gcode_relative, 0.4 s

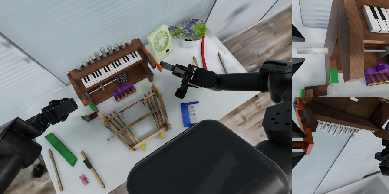R 422 -227 215, 51 71 49, -69 1 72, 24. L 510 230 145, 44 -38 -81, -88 0 -47, 28. Camera 163 28 848, 26 -16 -95, -52 -85 0

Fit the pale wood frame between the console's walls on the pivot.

T1 G91 G1 X-11.9 Y-42.0 Z-6.6 A0.1 B0.2 C0.7 S33.8
T2 G91 G1 X-52.8 Y-16.0 Z3.3 A-0.3 B1.7 C-0.6 S34.1
